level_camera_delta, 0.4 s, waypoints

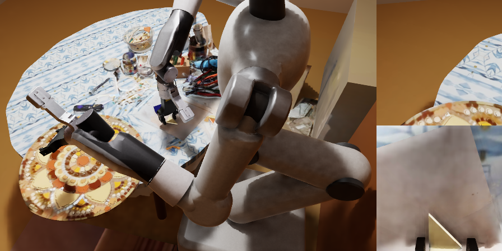R -79 907 789, 1 100 0, -81 1 -59, 40. L -420 741 555, -74 60 31, 39 1 92, 69. Camera 924, 0 77 64, 100 0 0

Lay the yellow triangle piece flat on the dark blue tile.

R500504500500499500501
